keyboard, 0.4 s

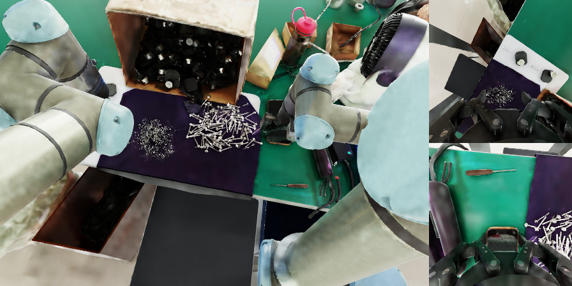R 264 740 392, 0 100 0, -99 0 10, 79. L -204 610 348, 12 99 5, -35 0 94, 88. Camera 747, 7 90 44, 100 -8 0

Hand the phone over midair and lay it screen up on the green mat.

R> a11 r48 s33 q7 x40 L> x1
